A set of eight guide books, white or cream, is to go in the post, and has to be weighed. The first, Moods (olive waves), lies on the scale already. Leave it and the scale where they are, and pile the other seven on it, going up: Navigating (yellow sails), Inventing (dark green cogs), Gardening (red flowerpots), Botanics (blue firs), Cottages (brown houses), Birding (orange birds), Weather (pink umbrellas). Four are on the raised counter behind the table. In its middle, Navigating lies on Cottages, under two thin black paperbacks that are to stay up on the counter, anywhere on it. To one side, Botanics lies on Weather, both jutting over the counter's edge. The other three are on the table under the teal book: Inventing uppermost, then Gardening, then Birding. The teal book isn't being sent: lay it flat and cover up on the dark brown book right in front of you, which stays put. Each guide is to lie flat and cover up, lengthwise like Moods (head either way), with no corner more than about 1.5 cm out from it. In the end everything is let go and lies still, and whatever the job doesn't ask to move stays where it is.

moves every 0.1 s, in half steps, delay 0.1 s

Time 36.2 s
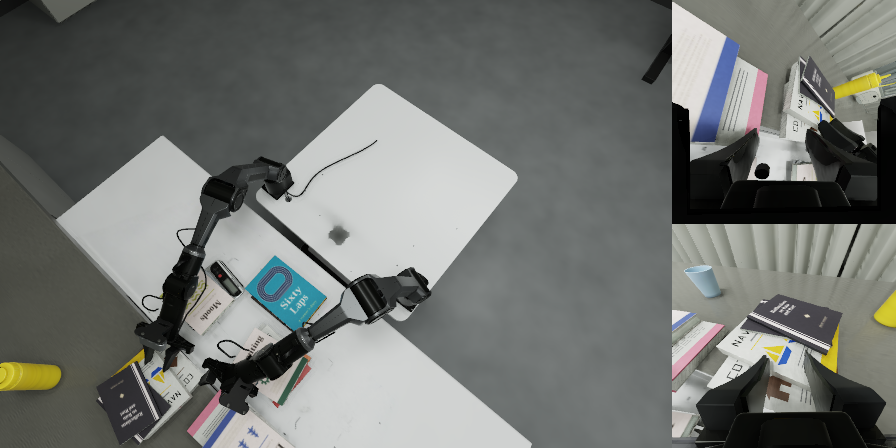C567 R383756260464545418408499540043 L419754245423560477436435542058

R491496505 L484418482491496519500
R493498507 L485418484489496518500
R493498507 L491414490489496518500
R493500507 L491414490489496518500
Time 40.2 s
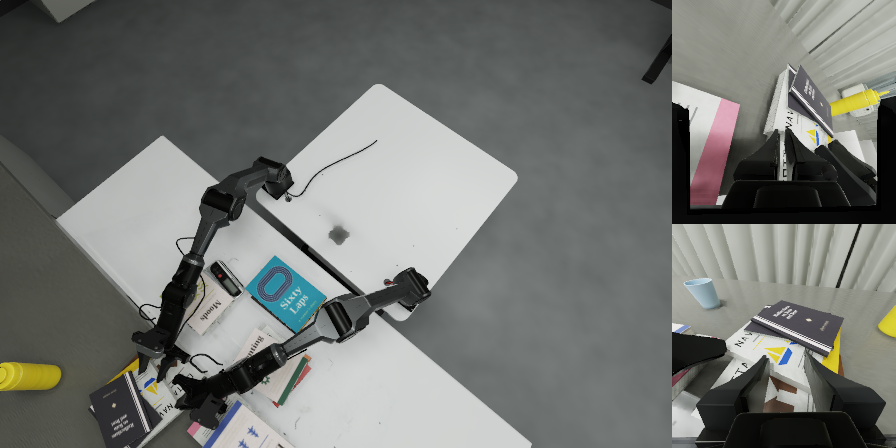C567 R380756252463537415408500540043 L399759235418550472442432545005

R481500479493502504500 L500498506
R475498482494502505500 L500496506
R472498485494502505500 L501496504
R469498487493504504500 L503496503
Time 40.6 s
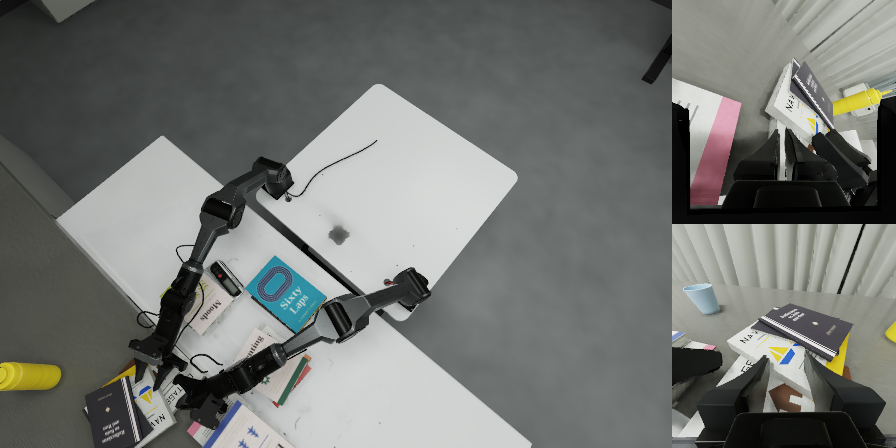C567 R379757247462532413408499539043 L400759235419551472442432545005

R466498490494504503500 L501496501
R462500491493506501500 L501494501
R461506493496506501500 L500494500
R459504494494506500500 L500496500
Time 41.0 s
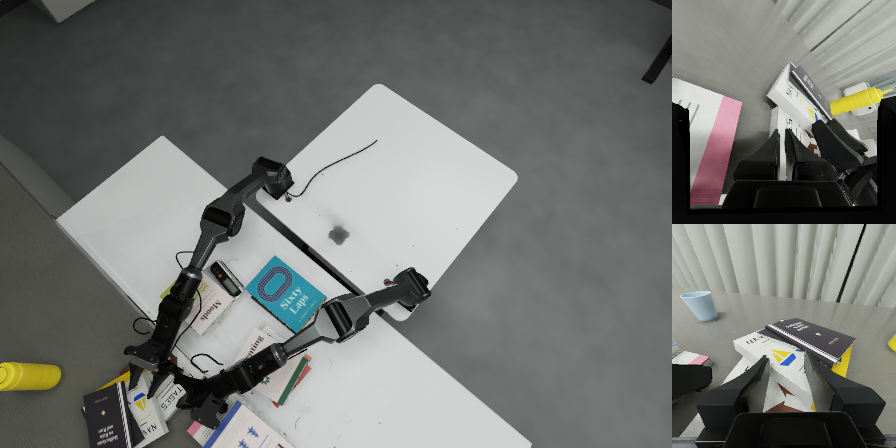C567 R376756243461525411408498540043 L400760236419551472442432545005

R459504497497506500500 L499496501
R462500500499506499500 L500496500
R466500504500506497500 L500496500
R469500507502506496500 L500496500
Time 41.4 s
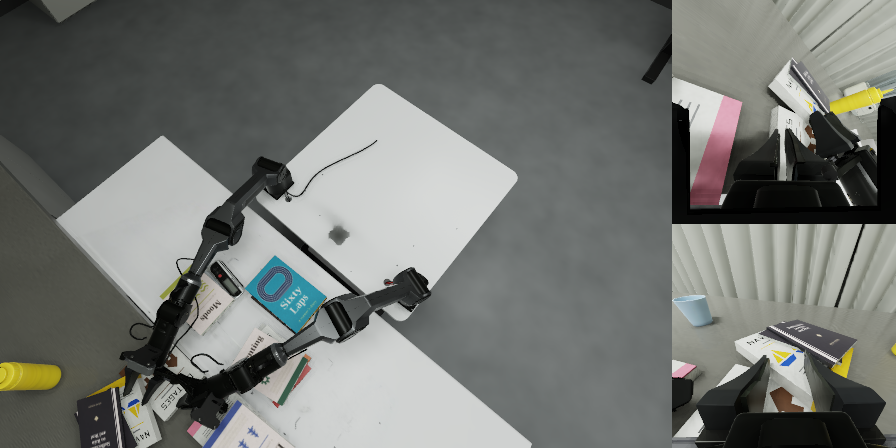C567 R373756240460521411409498541043 L400760236419551472442432545005

R473500512502504496500 L500496500
R475500515502504496500
R477478534508504488508
R479454554511504479508
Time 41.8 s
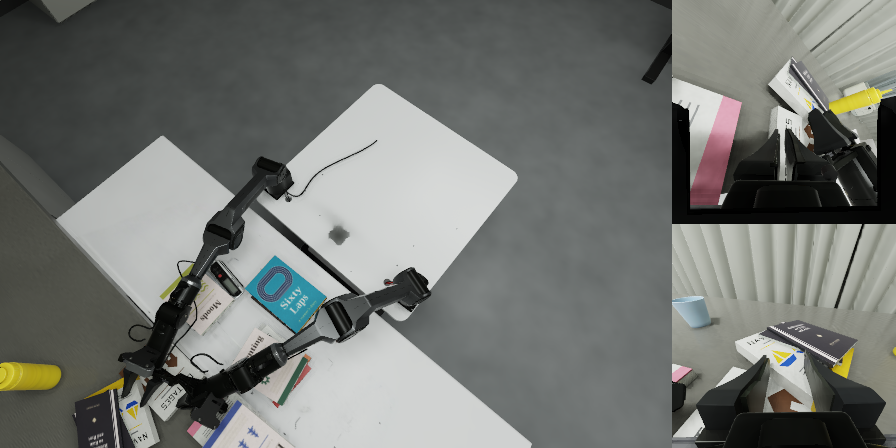C567 R373757240460521411409498540045 L400759236419551472442432545005

R478446561511504476505
R482440566511502474507 L503470500
R489436565510500472507 L506440500499498501500
R493434555507500475500 L507432499
